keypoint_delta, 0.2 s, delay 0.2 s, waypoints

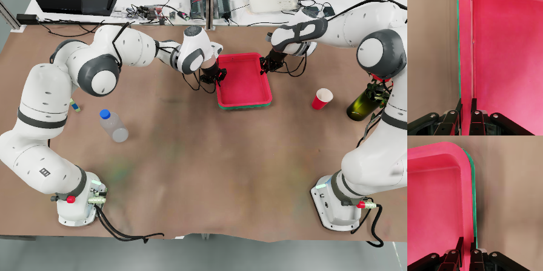R 301 985 835, -30 95 -3, 95 31 8, 13. L 62 986 762, 31 95 3, 95 -31 10, 13. Camera 1034, -1 90 43, 100 1 0

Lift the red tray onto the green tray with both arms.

R504502501511503502486496499 L503501500488504499512496501
